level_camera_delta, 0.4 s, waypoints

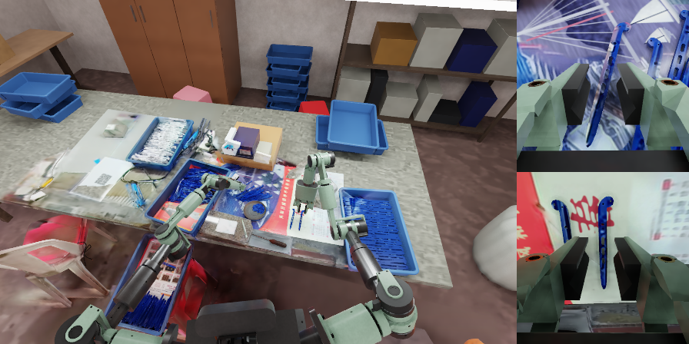R 192 1122 713, -3 100 -9, 96 0 -27, 21. L -127 1161 912, 40 77 50, 78 0 -63, 23. Camera 1181, -2 76 66, 100 3 0

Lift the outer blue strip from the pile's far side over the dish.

R500500500500500500501 L501504500500500499501
